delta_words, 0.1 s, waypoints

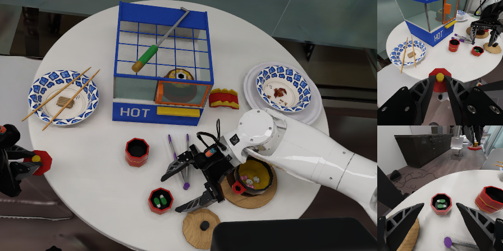R 116 805 318, -75 55 -38, -45 0 89, 69. L -183 731 341, 50 72 48, 69 1 -72, 16. Camera 856, 16 83 53, 98 -19 0

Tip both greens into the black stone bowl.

R left 14 down 20 near 5 tipaway 0 open 1 L right 0 tipaway 0 close 16
